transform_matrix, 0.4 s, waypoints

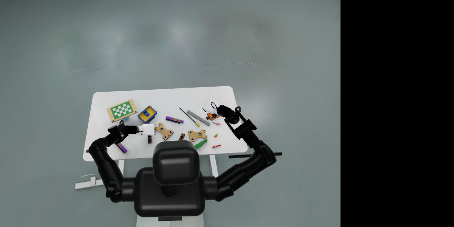R 458 -256 253, -10 14 -98, 81 58 0, 53, tips -45 112 187, -44 183 203, -49 123 148, -68 130 138, -88 137 128. L 414 145 29, -1 0 -100, 6 -100 0, 24, tips 36 111 189, 39 173 200, 43 125 148, 65 130 140, 85 134 133. Camera -90 -7 1309, 47 0 -88, -1 -100 0
right matrix: -0.571 0.815 -0.104 0.458 0.803 0.580 0.139 -0.256 0.174 -0.004 -0.985 0.253; gripper: 0.053; thumb: -0.045 0.112 0.187; index: -0.044 0.183 0.203; middle: -0.049 0.123 0.148; ring: -0.068 0.130 0.138; little: -0.088 0.137 0.128
left matrix: 0.998 0.057 -0.006 0.414 0.057 -0.998 0.001 0.145 -0.006 -0.001 -1.000 0.029; gripper: 0.024; thumb: 0.036 0.111 0.189; index: 0.039 0.173 0.200; middle: 0.043 0.125 0.148; ring: 0.065 0.130 0.140; little: 0.085 0.134 0.133

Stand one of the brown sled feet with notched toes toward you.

right matrix: -0.570 0.815 -0.104 0.458 0.803 0.580 0.139 -0.256 0.174 -0.004 -0.985 0.253; gripper: 0.051
left matrix: 1.000 0.002 -0.006 0.416 0.002 -1.000 0.004 0.137 -0.006 -0.004 -1.000 0.029; gripper: 0.000
